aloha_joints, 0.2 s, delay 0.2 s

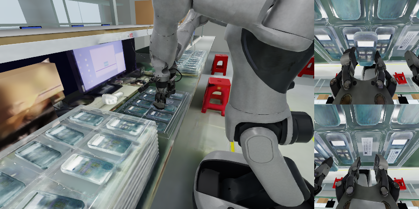R joints 24 -77 -47 -93 79 45 20, 380 -83 53, 0 1 -100, -4 -100 -1, 39. L joints -25 -84 49 -89 -79 37 -23, 383 60 54, 0 0 -100, -4 -100 0, 52. Camera 157 718 457, 31 -81 -50, -93 -36 0
[-0.429, -1.466, 0.855, -1.555, -1.375, 0.653, -0.405, 0.43, 0.426, -1.337, -0.821, -1.628, 1.374, 0.791, 0.358, 0.33]

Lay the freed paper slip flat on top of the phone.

[-0.429, -1.466, 0.855, -1.555, -1.375, 0.653, -0.406, 0.32, 0.368, -1.410, -0.889, -1.524, 1.391, 0.714, 0.358, 0.33]
